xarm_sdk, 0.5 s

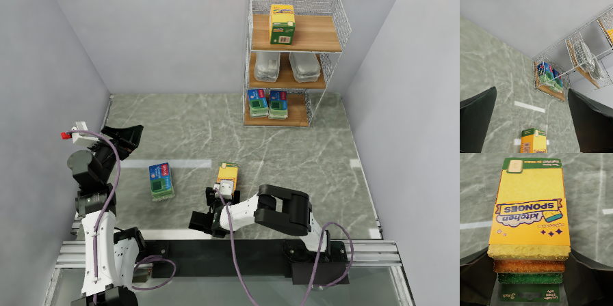R 221 8 37, 96 -14 -24, -13 -99 2, 67. L 295 296 311, 99 -15 -2, -8 -67 73, 85. Camera -170 0 974, 51 -1 -86, 0 -100 1
right.set_servo_cartesian([220.5, 7.5, 36.7, 174.2, -76.3, -2.0])
right.set_gripper_position(672)
left.set_servo_cartesian([294.7, 295.5, 311.5, 91.7, -42.8, 80.5])
left.set_gripper_position(850)

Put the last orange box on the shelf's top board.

right.set_servo_cartesian([250.8, -31.3, 145.3, 179.0, -74.8, -7.4])
right.set_gripper_position(508)
left.set_servo_cartesian([294.7, 295.4, 311.5, 91.7, -42.8, 80.6])
